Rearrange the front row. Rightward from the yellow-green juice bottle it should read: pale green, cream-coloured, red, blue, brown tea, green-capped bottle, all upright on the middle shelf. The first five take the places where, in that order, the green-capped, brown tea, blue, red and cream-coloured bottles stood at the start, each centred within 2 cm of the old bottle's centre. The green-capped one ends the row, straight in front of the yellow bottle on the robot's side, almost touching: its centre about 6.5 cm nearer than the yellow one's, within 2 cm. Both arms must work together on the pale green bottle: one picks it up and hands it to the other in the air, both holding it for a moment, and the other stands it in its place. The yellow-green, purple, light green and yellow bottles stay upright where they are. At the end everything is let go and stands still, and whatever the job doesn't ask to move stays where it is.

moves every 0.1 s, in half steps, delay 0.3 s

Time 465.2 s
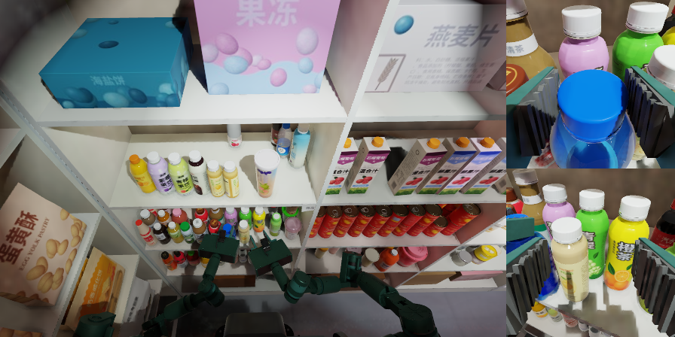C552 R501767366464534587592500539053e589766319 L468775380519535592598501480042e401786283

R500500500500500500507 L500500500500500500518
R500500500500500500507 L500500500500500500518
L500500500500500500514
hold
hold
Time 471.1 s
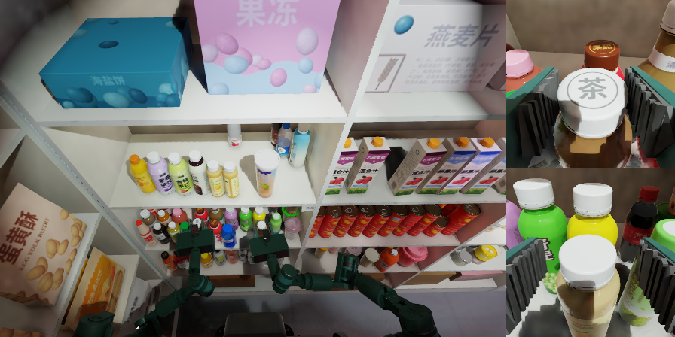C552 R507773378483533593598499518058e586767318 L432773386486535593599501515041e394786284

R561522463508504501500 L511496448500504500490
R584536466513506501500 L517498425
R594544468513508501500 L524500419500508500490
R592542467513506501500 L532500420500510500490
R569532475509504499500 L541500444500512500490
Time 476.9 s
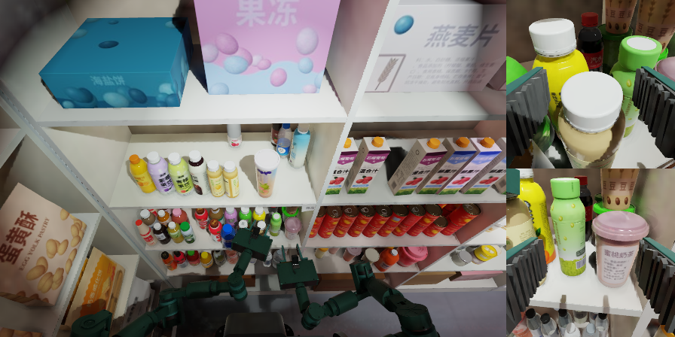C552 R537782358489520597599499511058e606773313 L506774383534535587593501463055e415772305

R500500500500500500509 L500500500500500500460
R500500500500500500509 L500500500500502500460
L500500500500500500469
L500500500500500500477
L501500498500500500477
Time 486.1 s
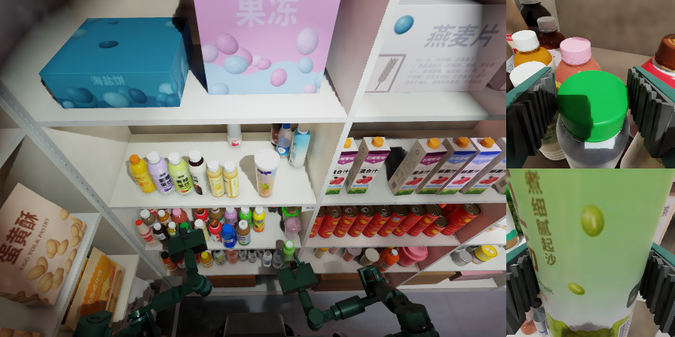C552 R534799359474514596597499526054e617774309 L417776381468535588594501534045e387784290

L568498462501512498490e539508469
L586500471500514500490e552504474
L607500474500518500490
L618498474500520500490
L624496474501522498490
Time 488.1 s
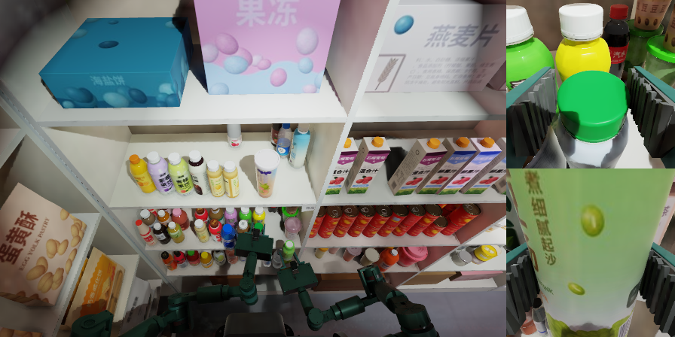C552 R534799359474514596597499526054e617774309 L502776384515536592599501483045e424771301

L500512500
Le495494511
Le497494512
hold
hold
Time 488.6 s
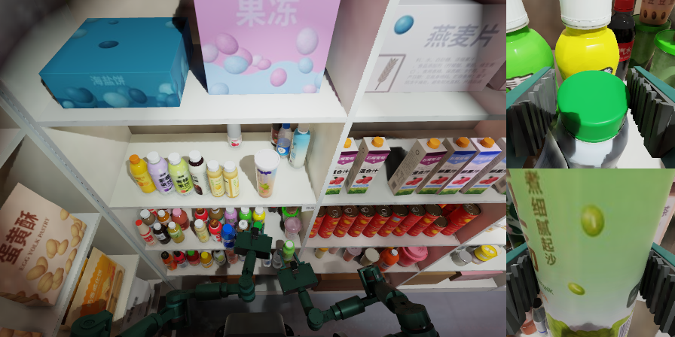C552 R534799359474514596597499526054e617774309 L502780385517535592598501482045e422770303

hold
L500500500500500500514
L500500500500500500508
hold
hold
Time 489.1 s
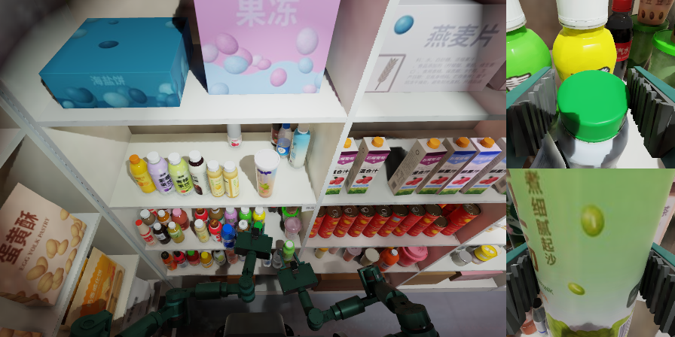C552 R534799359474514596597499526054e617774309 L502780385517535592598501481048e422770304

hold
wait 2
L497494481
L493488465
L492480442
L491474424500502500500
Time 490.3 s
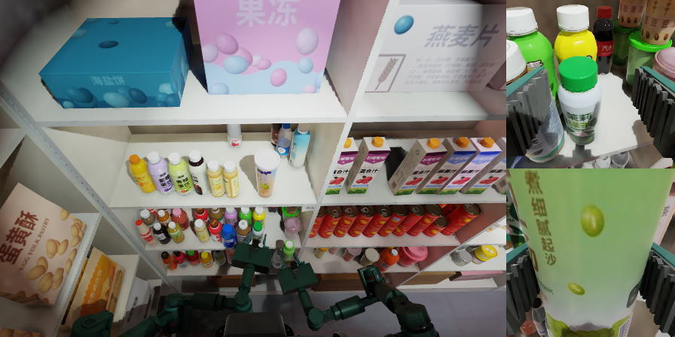C552 R534799359474514596597499526054e617774309 L504773366525534591596501473054e420773300

L566484426500536500500
L556488445500528500500
L546494463500522500500
L535502489500514500500
L528508510500506500500e505482524
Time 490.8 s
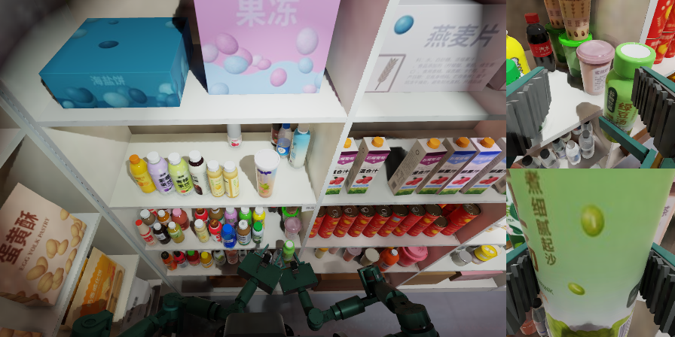C552 R534799359474514596597499526054e617774309 L521769347552534578583501444054e419772301

L515506511e504486521
L503498503
hold
hold
L511508511500500500515
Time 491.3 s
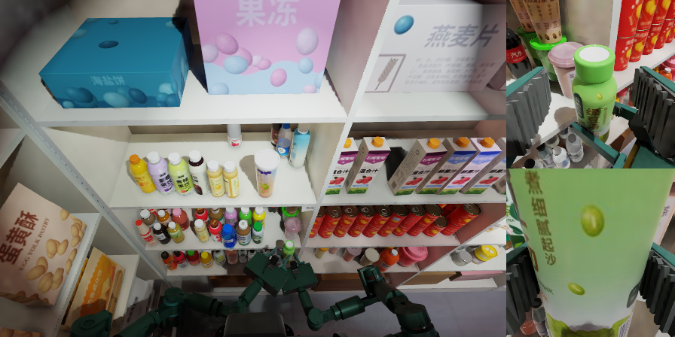C552 R534799359474514596597499526054e617774309 L527769347557534575579501439054e420770304

L521516522500500500515
L533522536500500500508
L541524546
L535518541
L525512532e515476521
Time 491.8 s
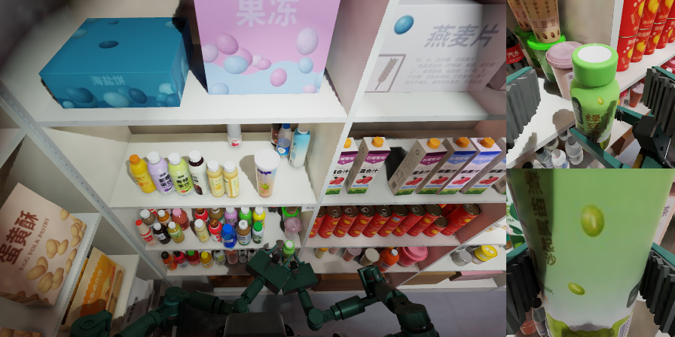C552 R534799359474514596597499526054e617774309 L530772351557534575579501439069e421769305

L513508516e506484518
L503500503
hold
hold
hold
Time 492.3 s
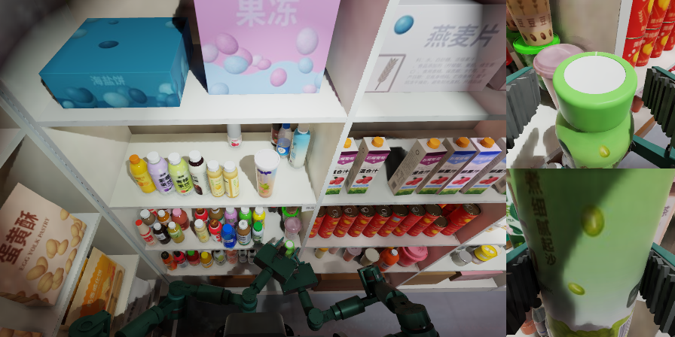C552 R534799359474514596597499526054e617774309 L537776359557534575579501439069e424765309

L500500500500500500460
L500500500500500500460
L500500500500500500460
L500500500500500500464
L500500500500500500464
L500500500500500500465
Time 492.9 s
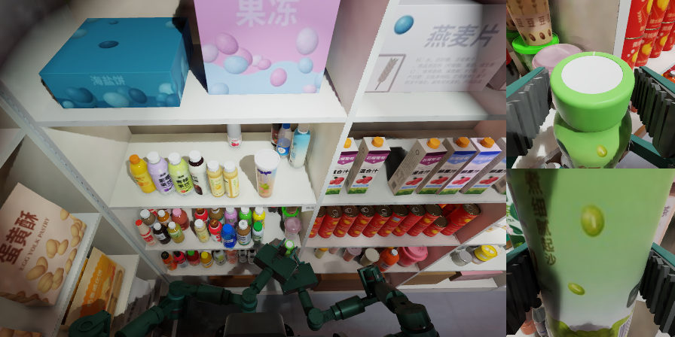C552 R534799359474514596597499526054e617774309 L537776359557534574579500439052e424765309

hold
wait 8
R500500500498498499528
R500500500500498500528
R500500500500500500523
R500502500498500499511
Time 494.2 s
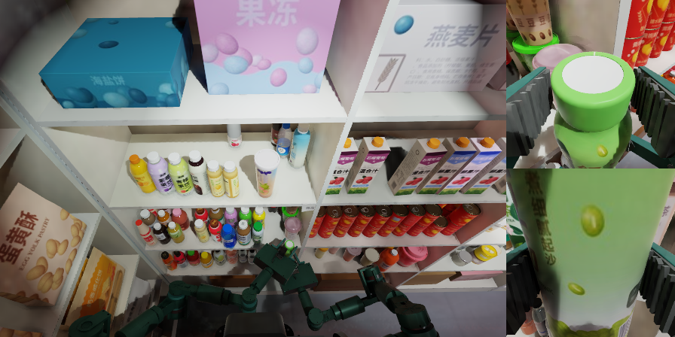C552 R534799359474514596596499526058e617774309 L537776358557535574579500439052e424765309

hold
hold
hold
hold
R504498486
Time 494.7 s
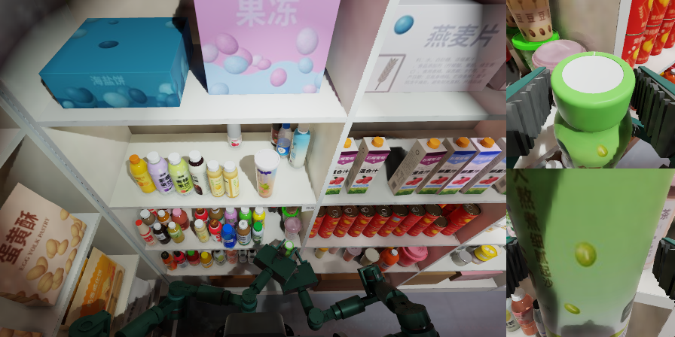C552 R534798359474513596596500526081e617774309 L536777358557535574579501439052e424765309

R507496473
R514494452 L482500501
R518492436 L465500500e470502515
R528494438 L429502503499494502490e449514513
R534494445 L403500502499490502490
R533496464 L386502504500484500490
R529498478 L377500502500478500490
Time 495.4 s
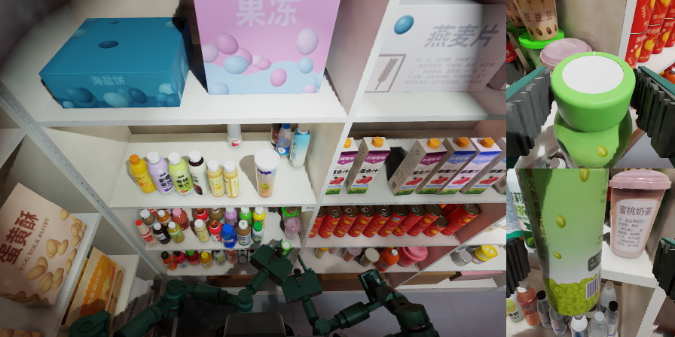C552 R538797349474514596596499527081e619776305 L531776358557535575579501439052e420766310

R517500490 L378500500500472500490
R503500497 L382504502500468500490e465538455
L385502499500466500490e476538449
L387500500500464500490
L389500501498464499490
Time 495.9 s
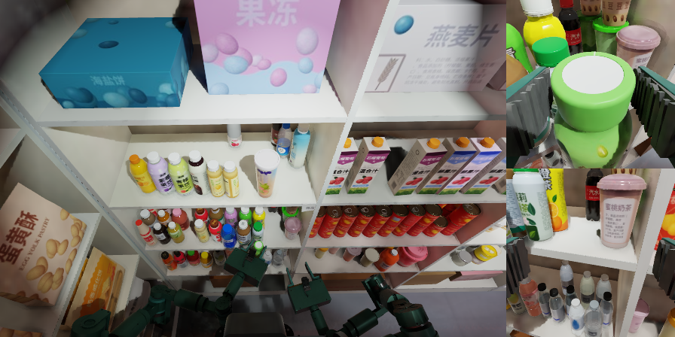C552 R544796341473514595596500527081e623777301 L497776359538535586591501459052e404774305

L389500501498462499490
Re493496512 L389498505500462500490
Re492494514 L391500510500462500490e493516466
L393500517500462500490e491514470
L391500521500464500490
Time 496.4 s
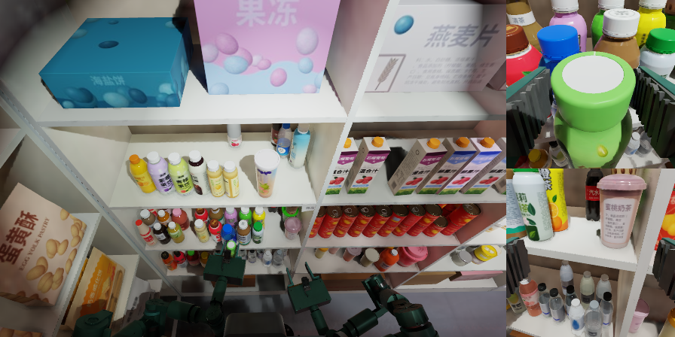C552 R544796341474514595596499527081e623777302 L467775359507535593600501492052e400780296

L392498524500466500490
L387498526499466502490
L397498528500472500490
L407498530500476500490e474504495
L425500544500480500490e480500502
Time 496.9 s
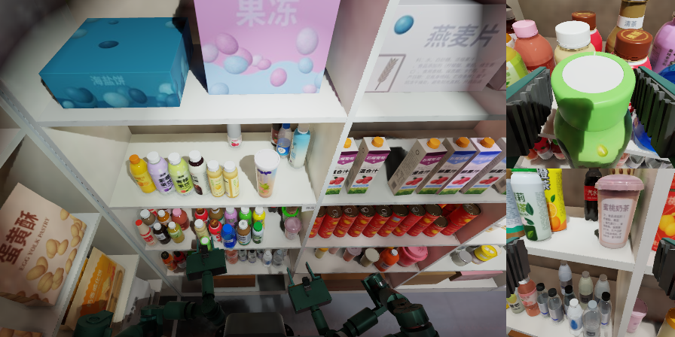C552 R544795341474514596596499527081e623777303 L440775365478535591597501523052e396782293

Re493494512 L441500557500484500490
Re492494514 L455498566500490500490
L467498567
L483508545
L492514523
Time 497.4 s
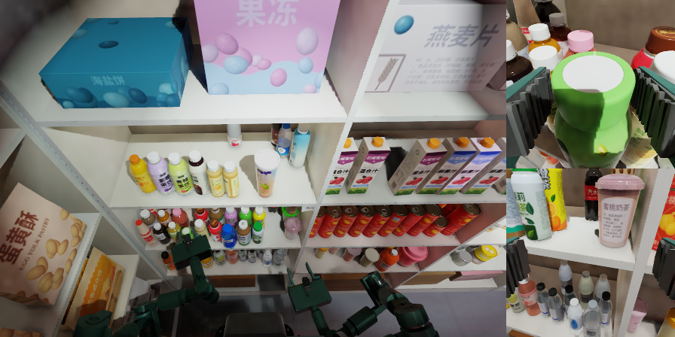C552 R544796341474514596596499527081e622776304 L420775377461535585591501541052e390781296

L497522507
L499524502
L500514500
hold
hold
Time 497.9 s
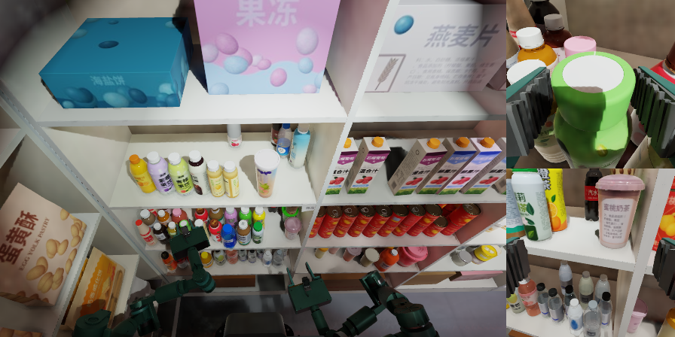C552 R544796341474514596596499527081e622776304 L416778385460535585591501542052e387780299

hold
L500502500500498500514
L500502500500498500508
hold
hold
hold
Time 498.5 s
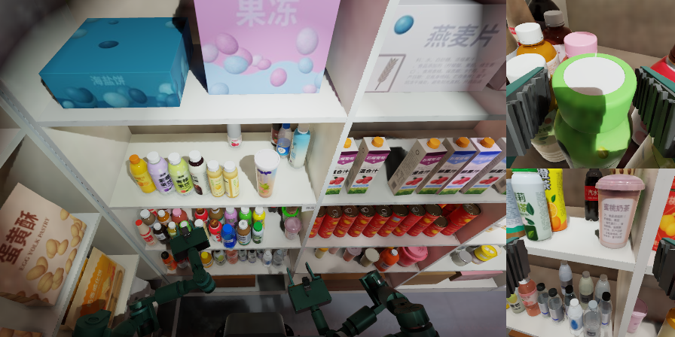C552 R544796341474514596596499527081e621776304 L416779385460535585591501542058e387780298

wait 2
L505494487
L511490474
L523482451
L531474433
L536476426
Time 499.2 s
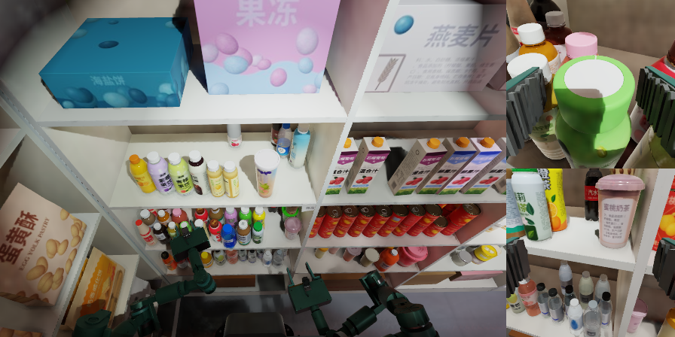C552 R544796341474514596596499527081e621776304 L417778383460535585590500543060e388781298

L537480424
L528488444
L517494464
L508496482e513506484
L504500495e505504489
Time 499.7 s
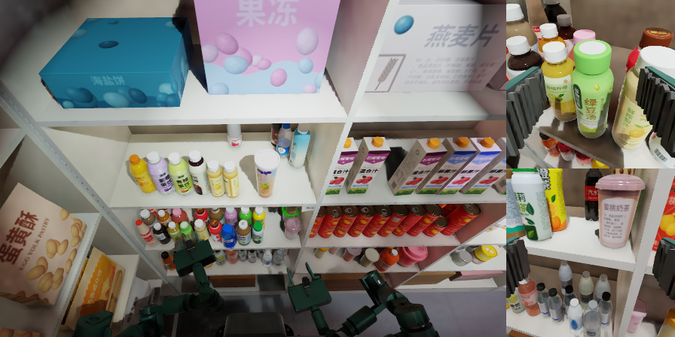C552 R544796341474514596596499527081e621776304 L425772366460535585591500542060e396782293

hold
hold
hold
hold
hold
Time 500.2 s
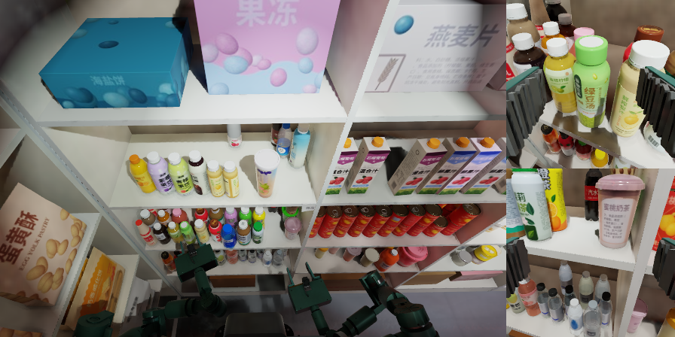C552 R544796341474514596596499527081e621776304 L427771363460535585590500543060e399783291

hold
hold
hold
hold
hold
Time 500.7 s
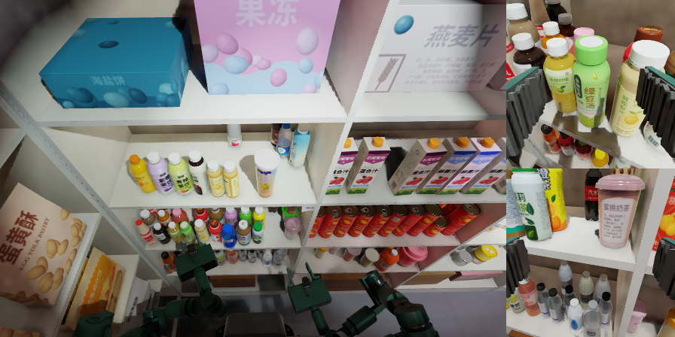C552 R544796341474514596596499527081e621776304 L427771363460535585590501543060e399783291

hold
hold
hold
hold
hold
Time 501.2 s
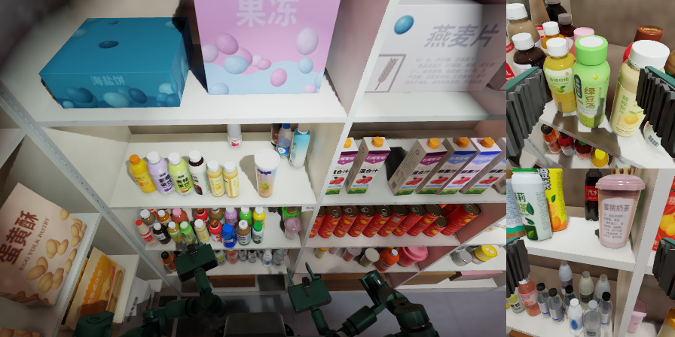C552 R544796341474514596596499527081e621776304 L427771363460535585590500543060e399783291

done
